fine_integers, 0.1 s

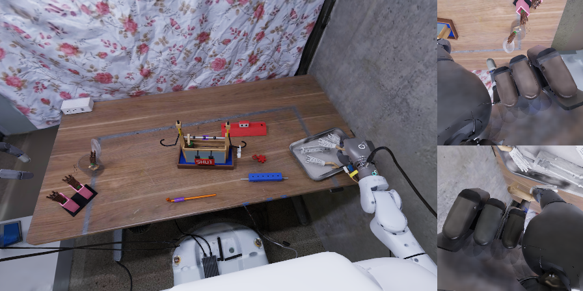R 432 -538 139, 50 -24 -84, -67 51 -54, 7, tips -40 -147 232, -41 -164 235, -20 -140 138, -1 -141 133, 16 -150 128. L 360 444 424, -8 -37 -93, 81 52 -27, 59, tips -91 129 214, -93 203 219, -43 153 124, -25 150 119, -9 162 112. Camera 41 38 878, 56 -10 -83, -18 -98 0
43240,-53786,13943,-12468,24134,-6483,748,-4041,-14656,23191,-4073,-16424,23535,-1959,-13983,13807,-87,-14145,13266,1591,-14956,12829,36047,44391,42414,13858,26484,-5610,5944,-9117,12855,21392,-9319,20301,21866,-4298,15282,12449,-2510,15021,11870,-868,16192,11157

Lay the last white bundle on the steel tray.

44383,-56765,13650,-11292,24452,-6007,0,-4042,-14651,23193,-4071,-16421,23533,-1963,-13990,13799,-83,-14136,13275,1591,-14956,12829,36049,44386,42417,13873,26499,-5599,5887,-9122,12844,21391,-9360,20383,21859,-4298,15281,12449,-2510,15021,11870,-868,16192,11157
